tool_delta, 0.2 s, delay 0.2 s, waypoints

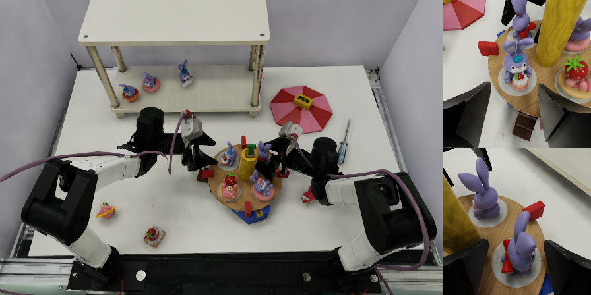R 106 836 494, -86 14 49, 50 4 87, 69. L -33 806 489, 97 21 13, 13 1 -99, 59. Camera 942, -1 85 53, 100 1 0

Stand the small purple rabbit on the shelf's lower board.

R504502502499501498443 L501500500500501501501
